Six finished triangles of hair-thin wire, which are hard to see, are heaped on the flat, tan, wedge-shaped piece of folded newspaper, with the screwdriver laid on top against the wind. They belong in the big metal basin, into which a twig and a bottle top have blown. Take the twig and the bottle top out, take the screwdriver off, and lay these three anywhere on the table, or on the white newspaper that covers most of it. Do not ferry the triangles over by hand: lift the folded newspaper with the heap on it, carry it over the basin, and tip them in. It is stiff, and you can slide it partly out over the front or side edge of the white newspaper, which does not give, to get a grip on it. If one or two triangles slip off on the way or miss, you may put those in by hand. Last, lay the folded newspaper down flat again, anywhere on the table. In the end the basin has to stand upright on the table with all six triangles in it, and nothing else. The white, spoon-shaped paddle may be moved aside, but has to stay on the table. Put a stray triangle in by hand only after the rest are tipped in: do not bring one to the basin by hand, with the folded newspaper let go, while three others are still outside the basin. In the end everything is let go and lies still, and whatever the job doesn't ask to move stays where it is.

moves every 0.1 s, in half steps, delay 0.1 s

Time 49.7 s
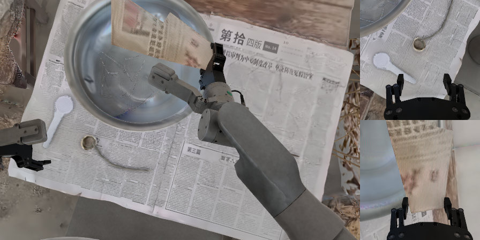C580 R515742329497566575528429564061e568688221 L422751280549587510520500402068e340645236

R491502497
hold
hold
hold
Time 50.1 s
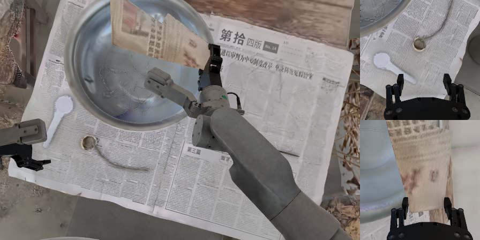C580 R515743329497566575528429564061e568688220 L422751280549587510520500402068e340646236

R501502497488500510490 L506508500
R505504494478500522490 L511516503500502500500
R516496503476502524490 L517520501500506500500
R518498503476504524490 L517524501499506503500
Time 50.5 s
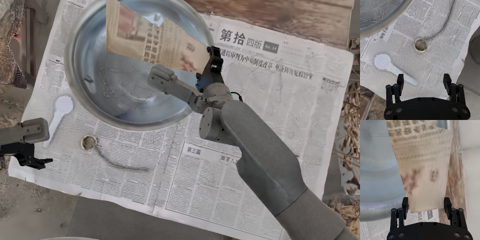C580 R514744327485576563537445575061e569686221 L424754281548587510519501402068e340649238

R515498501476504524490 L519524500498504501496
R515500500474502525490 L521522502500506500500
R515498501476502524490 L519522500501506502495
R513496502476502524490 L518522498
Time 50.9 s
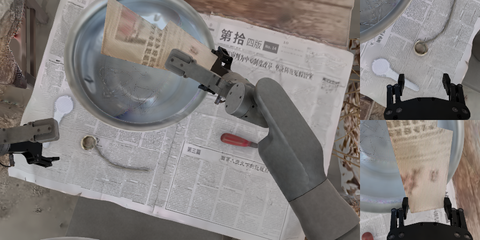C580 R516745325470583547546469583061e569684223 L427758282547588509516501401064e342654242

R514498498477502526490 L519524500498504501500
R518498496477502526490 L518524498498506501500
R527502481476502524490 L521524500498506501500
R537500471476502522490 L519524500498506501500
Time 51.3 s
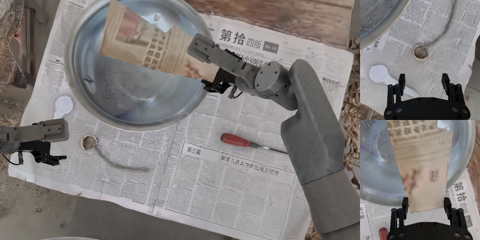C580 R518745322456583534549491587061e570682224 L430762283547588507513501401063e343658245

R551500461485502513490 L517520501500504500494
R553498456 L515516500501504502494
R548502447499498503490 L512516498
R547504443 L514516498
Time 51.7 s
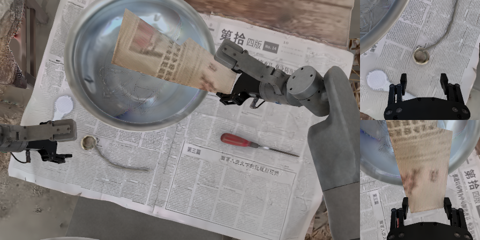C580 R529746312451582528549500587061e576680216 L433766284546589506511501401058e345663248

R550502446500498500490 L512516498498504501500
R549502444 L512516498
R531500465 L510510499
R530502463 L508508498
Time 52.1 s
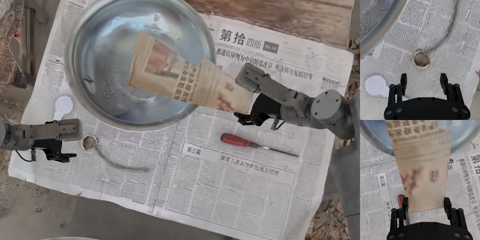C580 R538746303451583527548499588061e581678207 L434768284546589504509500400058e346665249

R535500453500498500490 L508512499500502500500
R551502444 L510514499
R531500465 L507510496
R531502465498498501490 L507510496500502500500
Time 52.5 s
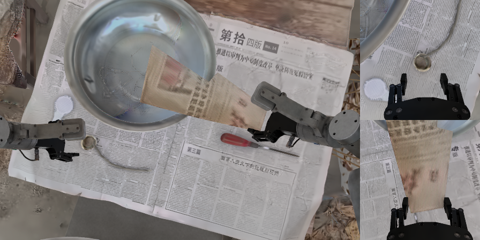C580 R545746293451583527547499588061e585675198 L435770285546589504509500400058e347667251

R538500454 L508512498
R552502446 L510512497500504500500
R531502465500500500490 L507508496
R530502463 L509508495
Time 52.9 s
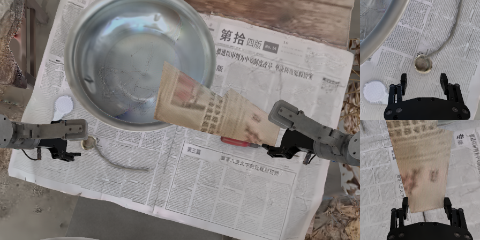C580 R552747286451583526546500589061e587672191 L436772285545589504507501400058e348668251

R537500452501496502490 L508510498
R551502444 L508512498
R533502466 L507508496
R531504465 L506508494
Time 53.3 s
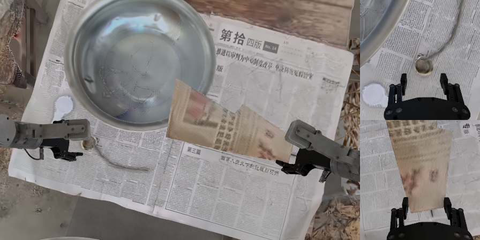C580 R560747276449582525544500590061e589668183 L437773285545589504507501400058e349670252

R535504453500498500490 L507510496
R548508441 L507510496
R528506464 L507506496
R519522462497498499490 L507508496
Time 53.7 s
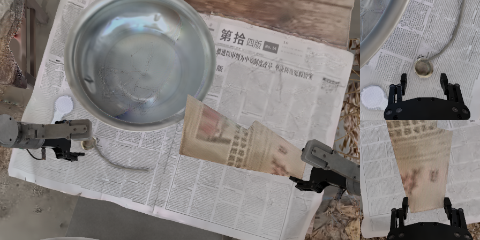C580 R567748268450583525544499590061e590665178 L437774286545589504507501400058e349671252

R516536451499494498490 L507510496
R525546440 L507510496
R511554448497498499490 L507510496
R497562457495496497490 L507510496
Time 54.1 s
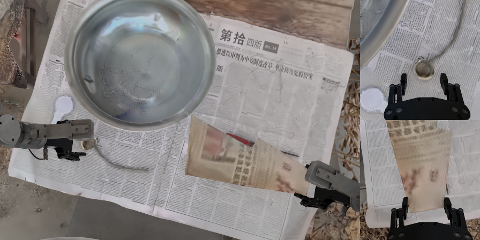C580 R569756258450583524540499591061e590664175 L438776286545589504507501400058e350672253

R486566462497494497490 L507510496
R489540478 L507506496
R490540480 L507508496
R491548484499500498490 L507510496
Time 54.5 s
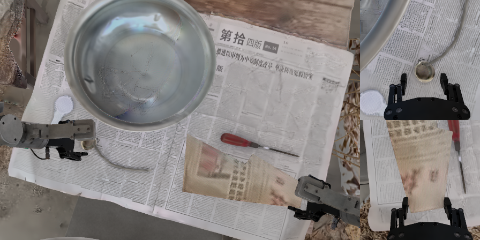C580 R567767253451584521538499593061e589666175 L439777286545589504507501400058e351673253

R486552477 L506510494
R492528488 L505506494
R494524494498498501490 L505506496
R495528497 L507508496
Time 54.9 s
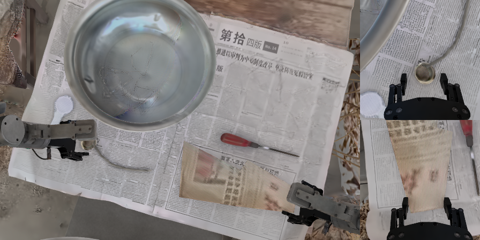C580 R566773251451585520537499593061e588668175 L439778286545589504507501400058e351674254

R492528496497500499490 L506508494
R494524495 L505506494
R495518497 L505506496
R499512496 L505504496
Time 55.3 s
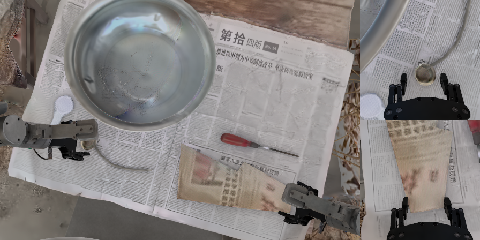C580 R564778250451585519537500593061e588671177 L440779286545589504507501400058e352674254

R499510498 L505504494
R500514500 L505506494
R500514500 L507508496
R499514498 L507508496
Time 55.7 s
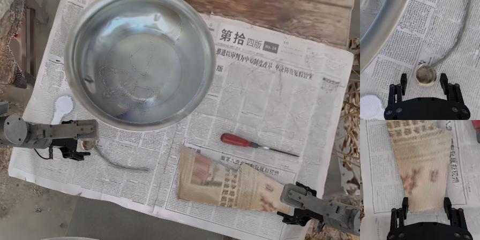C580 R564780250451585519537500593061e588672177 L440779286545589504507501400058e352675254

R499514498 L506506494
R499510498 L505504494498502501460
R500504500 L505504494498502501460
L503502497500500500460
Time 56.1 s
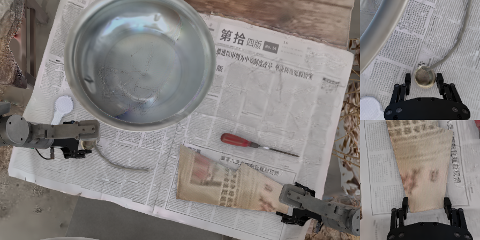C580 R564781250451585519537500593061e587673178 L441780286545589503507500400036e352675255

L503502497500500500465
L501502496500502500465
L501502496500502500465
hold
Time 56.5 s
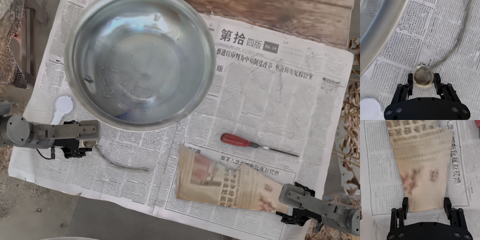C580 R564781250451585519537500593061e587673178 L441780286545589504507501400036e352676255

hold
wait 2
R500500500500500500514 L489500497
R500500500500500500509 L479500498
R500500500500500500507 L469500501
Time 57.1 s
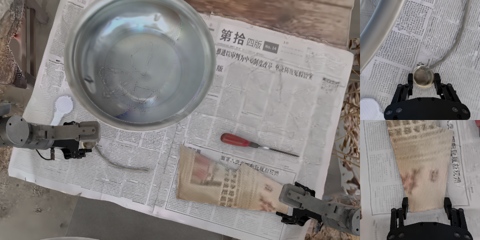C580 R564781250451585519537500593067e587673178 L440780285546589503506500400036e352675254

L468500504
R515490493 L468500506
R531478486 L468500506
R534454489 L477500505501498502521
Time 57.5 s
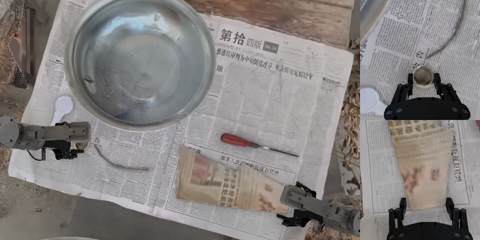C580 R567778248451585519537501593068e588670176 L434780285546589503506500400037e350672253

R526434496 L487500504501498502521
R513450502 L493500504501498502517
R511456501 L495498506
R508446499 L497498505
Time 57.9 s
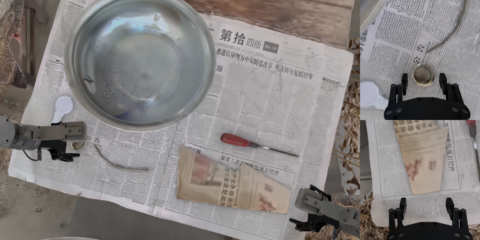C580 R570768247451585519537501593068e589664173 L433780285545589503507500400055e349671252

R511460501 L491480505
R503486503 L482462504
R497496503 L474448504
R499496503 L471442501
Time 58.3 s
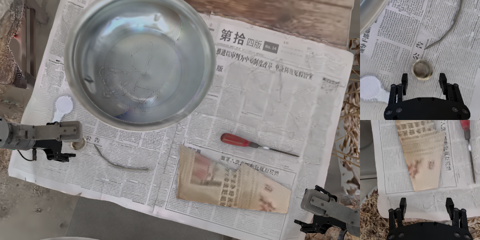C580 R571765247452585519537500593068e589662171 L429773284545589503507500400055e346665249

R499496503 L472444498
R499496503 L476454497
L482462495
L487468498
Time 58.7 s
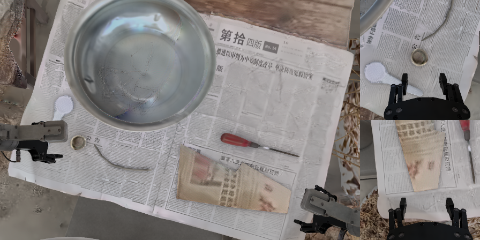C580 R571765247451585519537500593068e589662171 L425764283545589503507500400055e343658245

L492480501
L494484502
L496482499
L494482502
